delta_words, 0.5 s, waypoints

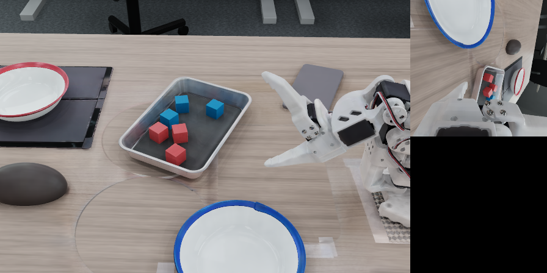R 72 394 419, -79 61 3, -61 -79 5, 114. Camera 465, 0 66 75, 100 0 0

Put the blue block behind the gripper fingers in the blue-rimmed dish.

R left 7 up 8 away 18 tipnear 7 cw 10 tipright 3 close 72
